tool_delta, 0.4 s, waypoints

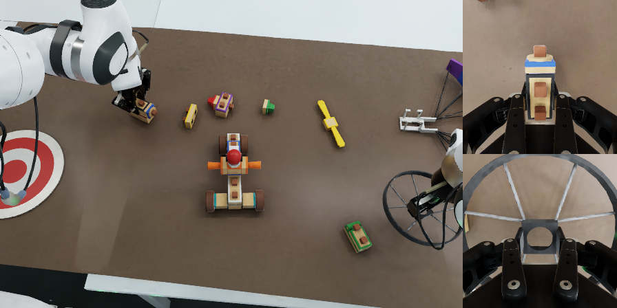R 426 789 304, -5 100 -1, 91 5 41, 41. L -261 812 613, -1 100 0, -48 0 -88, 32. Camera 859, -1 87 49, 100 1 0

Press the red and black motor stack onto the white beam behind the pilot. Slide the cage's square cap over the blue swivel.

R579405392517509481460 L550521390492534495468
